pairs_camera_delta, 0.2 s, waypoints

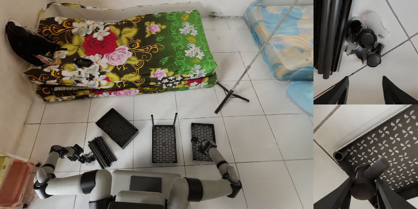R 334 348 1263, -10 50 86, 57 -68 46, 32. L -563 370 1227, 7 47 88, -55 75 -36, 46. Camera 1379, 2 -49 -87

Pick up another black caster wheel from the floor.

R: position x=+4 y=+10 z=+18 rotation rx=+1.3 ry=+2.8 rz=-3.3 grip=-32 | L: position x=-12 y=+16 z=+19 rotation rx=-0.7 ry=-3.8 rz=+1.5 grip=+1
